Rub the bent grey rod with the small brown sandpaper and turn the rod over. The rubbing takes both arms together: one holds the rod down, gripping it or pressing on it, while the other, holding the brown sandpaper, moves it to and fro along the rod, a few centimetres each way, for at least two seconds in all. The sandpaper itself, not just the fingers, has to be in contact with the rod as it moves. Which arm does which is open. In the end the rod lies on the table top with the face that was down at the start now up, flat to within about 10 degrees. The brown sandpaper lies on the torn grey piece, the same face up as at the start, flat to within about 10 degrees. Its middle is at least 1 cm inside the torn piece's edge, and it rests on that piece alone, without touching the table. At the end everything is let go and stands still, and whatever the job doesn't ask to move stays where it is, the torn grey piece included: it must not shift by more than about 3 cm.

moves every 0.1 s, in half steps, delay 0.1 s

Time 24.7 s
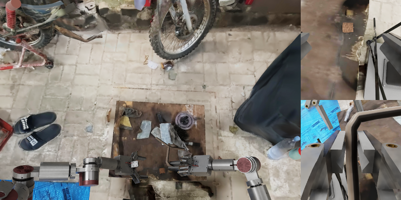C564 R520814312426566511530518594015e612764245 L494838315564576507512499401081e378750291

R527568513505498452490 L542560506
R525566511505498452490 L546550503
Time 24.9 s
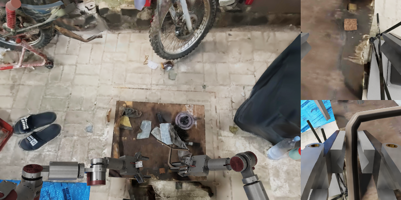C564 R524822313439578511532511594015e610764250 L497845316562578507512500401081e385750291

R521562511504498458490 L538536502
R515560509502498466490 L528522500
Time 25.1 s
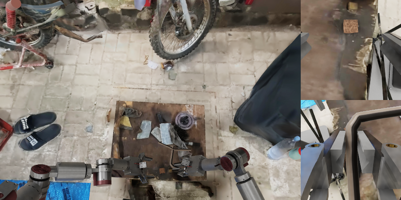C564 R527829314453588512533504594015e606764254 L501851316562578507512500401081e392751291

R506562506501500482490 L514508499
R500564504 L506500500
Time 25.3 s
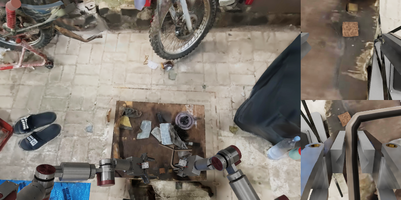C564 R528835315463592512532501595015e603764256 L504852316562578507512500401081e396751291

R500550500
R500534498
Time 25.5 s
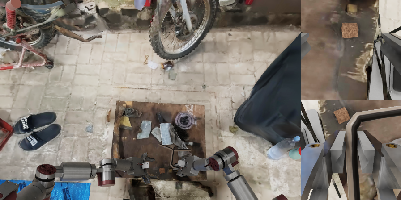C564 R529842315464592513533500595015e602764256 L504852316562578507512500401081e396751291

R498516498
R500504500
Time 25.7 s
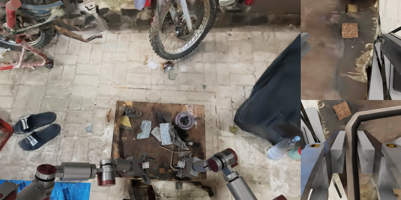C564 R529845315464593512533500595015e602764255 L504852316562578507512500401081e396751291

hold
hold
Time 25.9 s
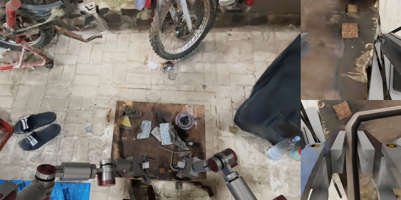C564 R529845315464593512533500595015e602764255 L504852316562578507512500401081e396751291

hold
L510510499500500500462
L522518499500498500462
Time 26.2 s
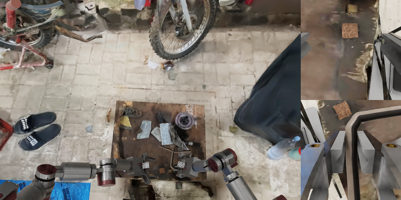C564 R529845315464593512533500595015e602764255 L504853316562578507512500401076e397751291

L530518496500498500474
L532520494500498500493
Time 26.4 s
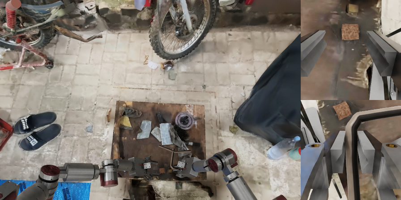C564 R529845315464593512533500595015e602764255 L506855317562578508512500401051e400751291

L526516497
L520512497
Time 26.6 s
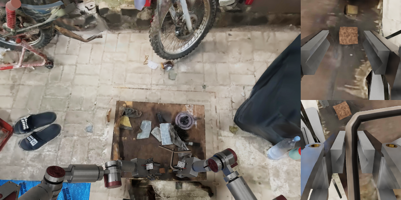C564 R529845315464593512533500595015e602764255 L509858316562578508513500401043e406750289

L514510499
L512508501
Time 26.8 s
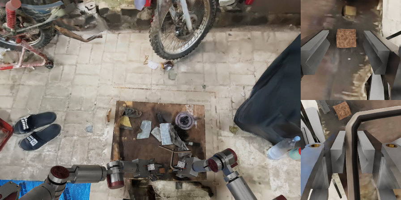C564 R529845315464593512533500595015e602764255 L511859316562578508513500401043e409749289

L510508501
L510508501
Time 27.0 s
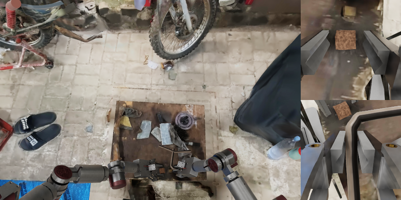C564 R529845315464593512533500595015e602764255 L512860316562578508513500401043e412748289

L506504502
hold
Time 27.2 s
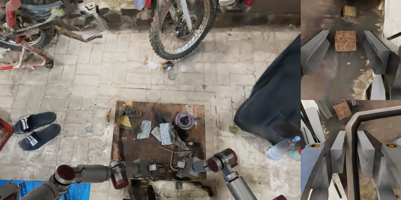C564 R529845315464593512533500595015e602764255 L513861316562578508513500401043e415747289

hold
hold
